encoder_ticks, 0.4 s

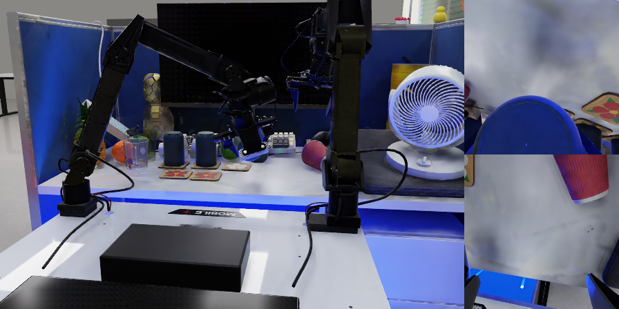R joints 7 95 95 -79 -8 0, 329 -240 206, 16 15 -98, 14 -98 -13, 87. L joints -68 112 87 -46 -29 97, 246 -74 106, 53 -10 -84, -27 92 -28, 67. Camera -877 -197 362, 96 15 -23, 15 -99 0
2124,3129,3126,1151,1962,2048,87,1279,3326,3042,1529,1723,3154,67

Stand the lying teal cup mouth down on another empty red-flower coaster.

2124,3129,3126,1151,1962,2048,88,1344,3242,2987,1552,1835,3031,54
